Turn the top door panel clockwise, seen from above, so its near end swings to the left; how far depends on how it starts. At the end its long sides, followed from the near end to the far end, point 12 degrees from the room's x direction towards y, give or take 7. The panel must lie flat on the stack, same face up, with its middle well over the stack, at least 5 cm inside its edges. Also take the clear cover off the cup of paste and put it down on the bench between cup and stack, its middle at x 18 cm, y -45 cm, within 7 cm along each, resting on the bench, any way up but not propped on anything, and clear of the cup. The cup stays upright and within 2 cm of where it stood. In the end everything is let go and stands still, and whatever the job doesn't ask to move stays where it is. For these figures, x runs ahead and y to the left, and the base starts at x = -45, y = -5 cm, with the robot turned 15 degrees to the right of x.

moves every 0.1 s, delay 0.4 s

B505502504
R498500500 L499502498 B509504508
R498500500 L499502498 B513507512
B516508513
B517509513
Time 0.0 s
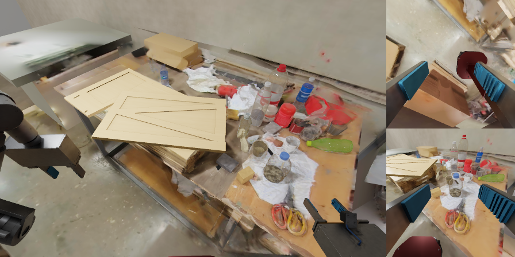C546 R595636305499538593600501501074e591598171 L403632324502600504600498503074e386603283 E500547

B517509513
B517509513
B516508514
B516508514
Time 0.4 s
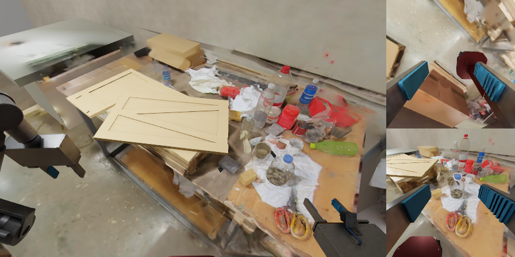C546 R596636307498538592600501501074e594598172 L404632324502600504600498503074e388603283 E500547

B516508514
B516509514
B517509514
B517509514
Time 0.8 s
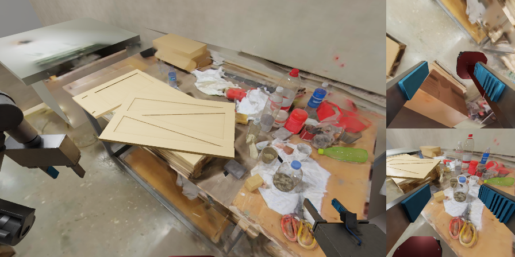C546 R600635306499538592600501501074e597597171 L407631324502600503600498503074e391603283 E500547

B517508514
B517508514
B516508513
B516509513
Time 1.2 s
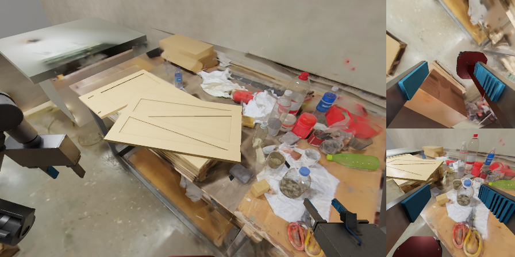C546 R594635306499538592600501501074e591597172 L402631325502600503600498503074e386603284 E500547

B516509514
B517509514
B517508514
B517508514
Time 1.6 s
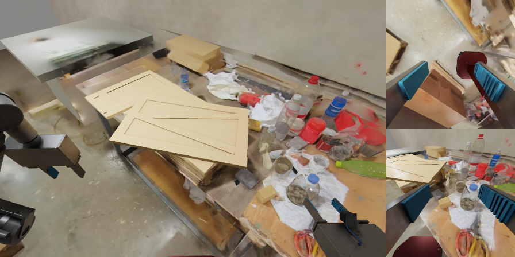C546 R595637308499538592600501500074e591599174 L402633328502600503600498502074e386605287 E500547

B517508514
B516508514
B516509513
B516509513
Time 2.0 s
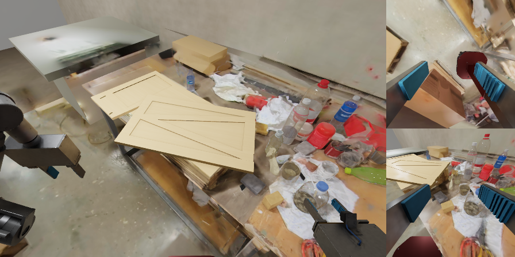C547 R593638307500538592600501500074e588600172 L401634328502600503600498502074e384605287 E500547

B517509514
B517508514
B517508514
B517508514
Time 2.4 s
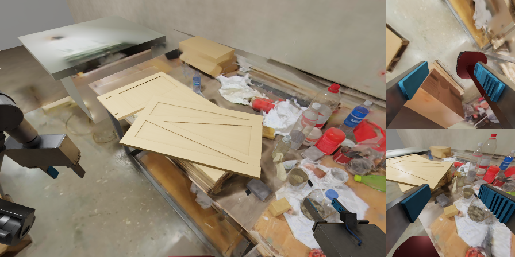C546 R595635308498538592600501502074e594597174 L402631324502600503600498504074e387602283 E500547

B517508514
B517508514
B517509513
B516509514
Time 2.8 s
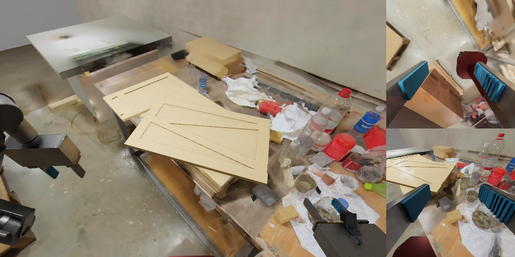C546 R596635302499538592600501500074e592597168 L404631322502600503600498502074e388603281 E500547

B516509514
B516508514
B517508514
B517508514
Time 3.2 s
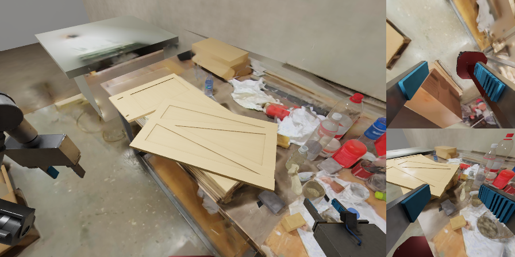C546 R593632307499538592600501500074e589594173 L401627327502600503600498502074e384599286 E500547

B517508514
B517508513
B517508514
B517508514
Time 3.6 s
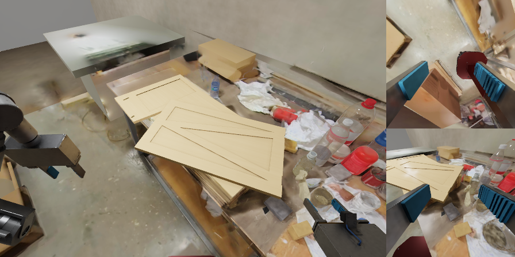C546 R596637307498538592600501501074e593599172 L403633324502600503600498503074e387604283 E500547

B517509514
B516509514
B516509514
B516508513
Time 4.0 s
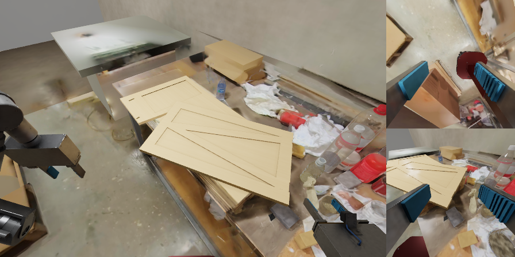C546 R590633309499538592600501500074e586595174 L398628328502600503600498503074e381600287 E500547

B517508514
B517508514
B517508514
B517508514
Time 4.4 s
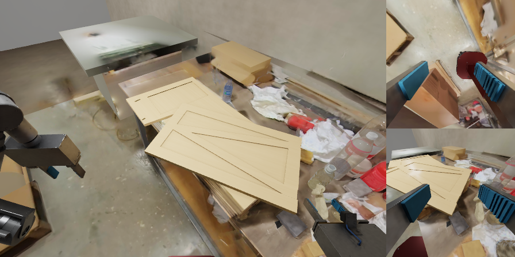C546 R595634307499538592600501501074e592596173 L403630326502600503600498503074e387601285 E500547

B517508514
B517508514
B517508513
B516508513
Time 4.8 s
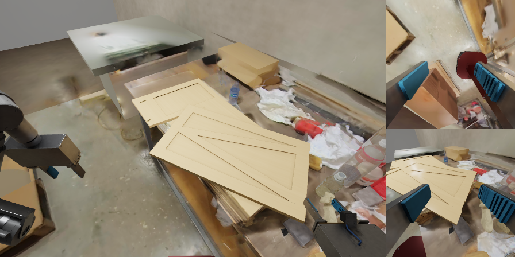C547 R593635302500538592600501499074e588597167 L401630323502600503600498502074e384602282 E500547

B516508513
B516508514
B517508514
B517509514
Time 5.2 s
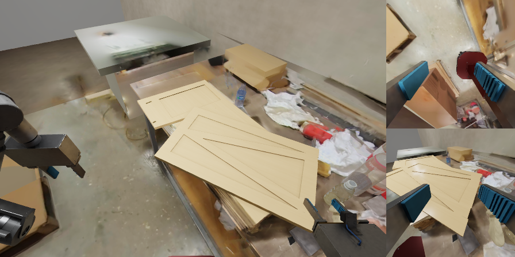C547 R596636305499538592600501501074e593598170 L403631323502600503600498503074e387603282 E500547

B517509514
B517509514
B517508514
B517508514
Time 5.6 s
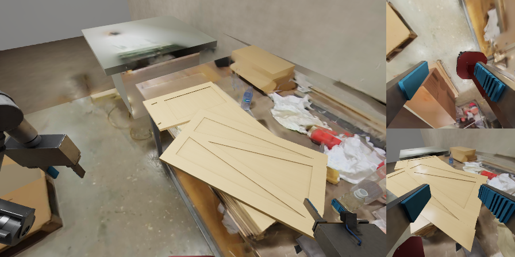C546 R594635307499538592600501501074e591597172 L402631325502600503600498503074e386602285 E500547

B517508514
B517508514
B517508513
B512506509
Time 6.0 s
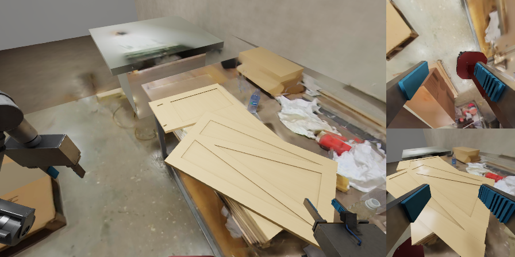C546 R592636308498538592600501501074e590598173 L400632326502600503600498503074e384604285 E500547

B507504506
hold
hold
hold
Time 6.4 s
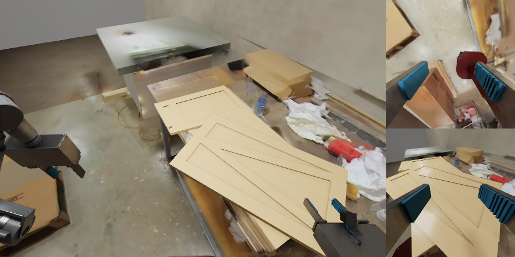C546 R593638306499538592600501501074e590600171 L401634325502600503600498503074e385605284 E500547

hold
E342553
E342553
E389519
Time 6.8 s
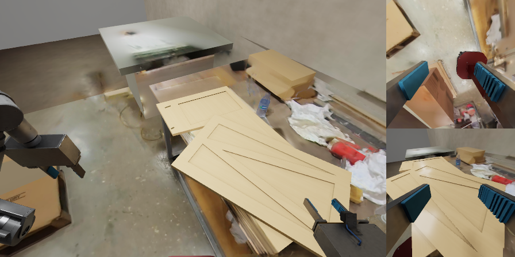C546 R597637303498538592600501501074e595599168 L405633321502600503600498504074e389605280 E497548

E460502
E494500
hold
hold
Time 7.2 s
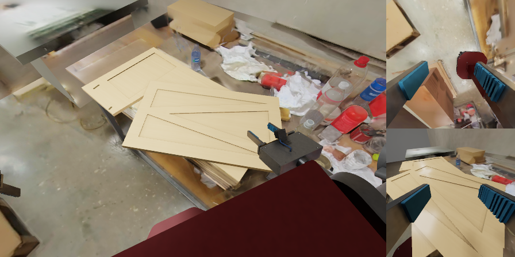C557 R557634334462538584591501541074e608596209 L374630274500600504590498543074e375602231 E477557

R500501502e500502502
R500504508499501500500e501509509
R501507517497502501500e502518518
R501508525496503501500e502525527
R500508531495504501500e501529536
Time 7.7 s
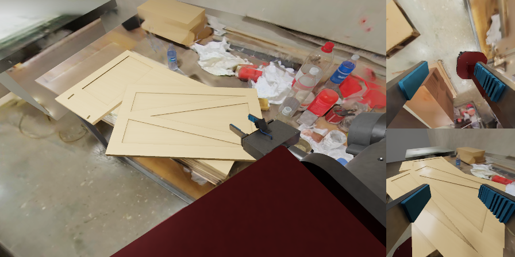C557 R543631343451538578585501552074e610594227 L369627259500600504584498554074e376598216 E469557

R499508536495504501500e500531543
R499506539494504501500e499530550
R500502540494504500500e498527555
R501498540493503499500e496522557
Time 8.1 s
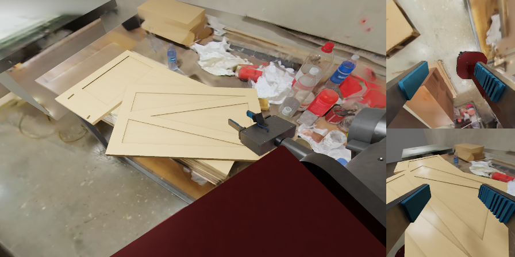C557 R543633350453541578587504550074e610600233 L369627259500600504584498554074e376598216 E469557

R502495538493503498500e495517559
R503491535494503498500e495511556
R505489530495503498500e496505551
R505487525495503498500e496501544
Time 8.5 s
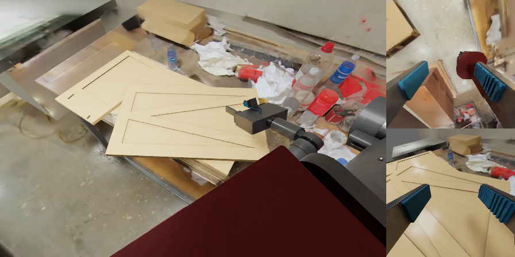C557 R543637368458549576590510543074e610613257 L369627259500600504584498554074e376598216 E469557

R506488520496502498500e496499537
R505490514497502499500e498498526
R503494507e498498515
R501498503e499500505
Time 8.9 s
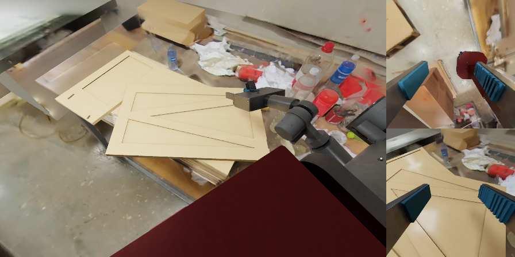C557 R545633382463558573592511537074e608617279 L369627259500600504584498554074e376598216 E469557

hold
hold
hold
hold
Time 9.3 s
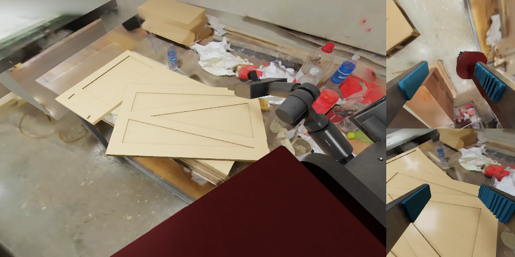C557 R546629387466561572593511535074e607617290 L369627259500600504584498554074e376598216 E469557

R500501502e499500502
R500506508499501499500e496500507
R501511515498502498500e492501514
R501515522497502497500e489501519
R501517528496503497500e485500524
R502519533495504498500e483498527
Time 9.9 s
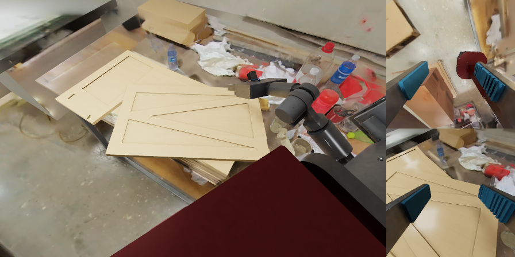C557 R546631388466561571593511534074e606617291 L369627259500600504584498554074e376598216 E469557

R502519535494504498500e481496530
R503517537494504498500e480493532
R503515537493505498500e479491533
R503513535493505499500e479488533
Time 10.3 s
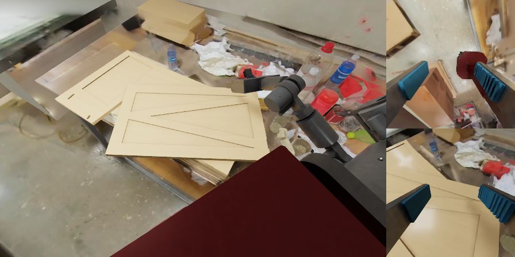C557 R547638398472567569595509530074e601617299 L369627259500600504584498554074e376598216 E469557

R503510533493505500500e481486531
R503509528493505501500e481484529
R502505525493504501500e483483527
R501503521493504501500e484482525
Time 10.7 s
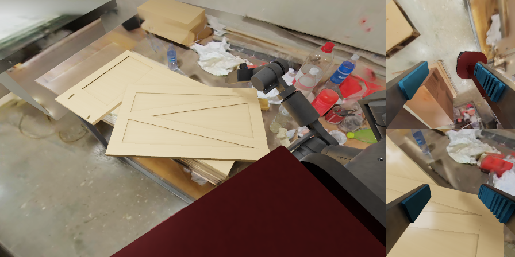C557 R549645412478574564597508523075e593614311 L369627259500600504584498554074e376598216 E469557

R500500518495504502500e487484520
R500500513496503501500e490487516
R500500509497502501500e492490512
R500499505e495494507
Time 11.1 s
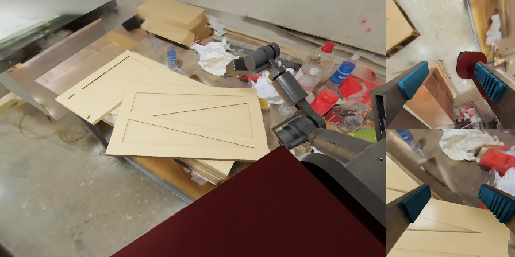C557 R550650425483581556598511515075e585607325 L369627259500600504584498554074e376598216 E469557

Re498497503
hold
hold
hold
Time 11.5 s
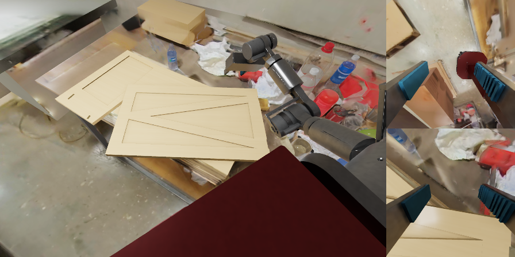C557 R550650430484584552599513510074e581602331 L369627259500600504584498554074e376598216 E469557

hold
L505504506500501500500e503502502
L518513520502505498500e509505506
L536525537503510497500e518510511
L553534550505513497500e527513516
L570537557507517496500e534514517
L584537559509520497500e540513519
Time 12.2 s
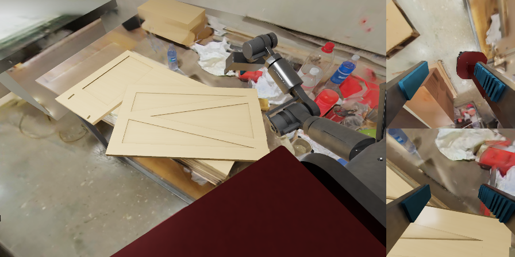C557 R550650430483584552599513510074e580601331 L369627260500600504584498554074e376598216 E469557

L594532558511521498500e543512518
L599524553513521498500e544509516
L597515545514520498500e541506513
L586506535513518498500e535503510
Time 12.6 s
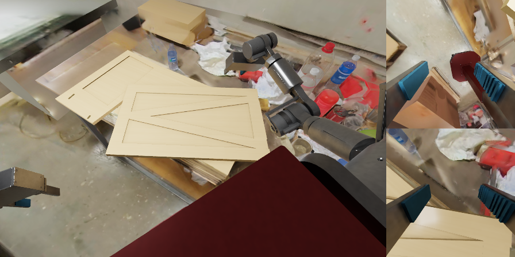C557 R550650430483584552599513510074e580601331 L396643284507599513594489532074e390604223 E469557

L568500524511514498500e527501507
L541498513507508499500e516501504
L514499504502503500500e506500501
L502500501
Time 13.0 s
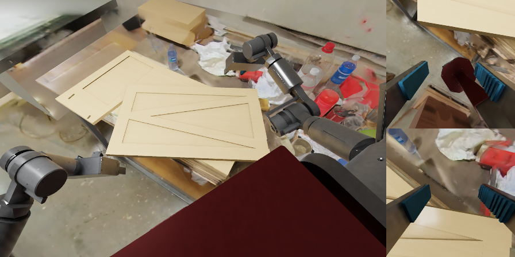C557 R550650430483584552599513510074e580601331 L437652306515595528599484499074e407607230 E469557

hold
hold
hold
R500505499499500500460 L503504504501500500460
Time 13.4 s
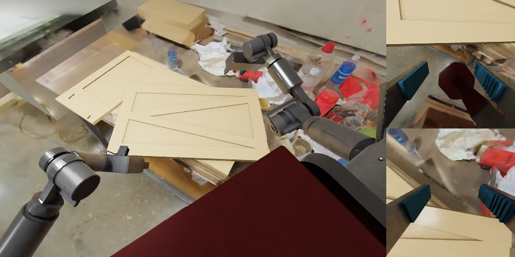C557 R550650430483584552599513510074e580601331 L452651311520592534598484487074e413608232 E469557

R501510499499500500460 L506508507501500500460
R502512499500500500460 L506510508500500500460
R502512499500500500461e511499499 L506510508500500500462
R501509499499500500479e512497501 L505507506500500500480
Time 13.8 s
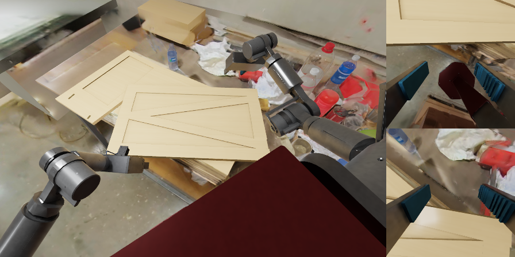C557 R550650430484584551599513510063e581601331 L452652311520592534598484487063e414607232 E469557

R503509499 L505507506
R502511499 L506509507
R502512498 L506509508
R502511498 L506509508
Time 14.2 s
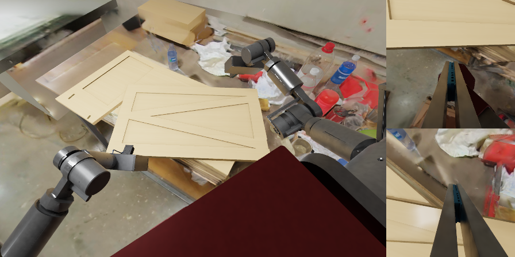C557 R550655429482584551598514510000e582602331 L454656314520592534598484487000e416607233 E469557

R502509499e508498500 L504506506
R501510499e508497501 L502508504
R501512499 L501513502
R500514498 L500514501e496501499
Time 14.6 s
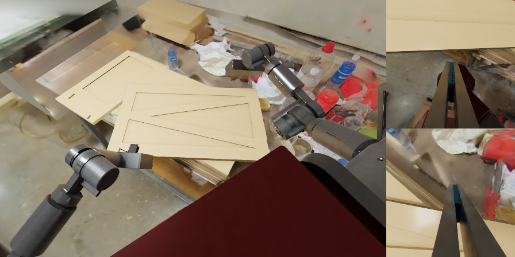C557 R551659429483585551599514510000e584602330 L457660317520592534598484487000e418606234 E469557

R500510499 L500510501e496500499
R500506496499500499500 L499507504
R500506493498500499500e506498501 L500506506
R499503491497500499500e509497501 L501503508
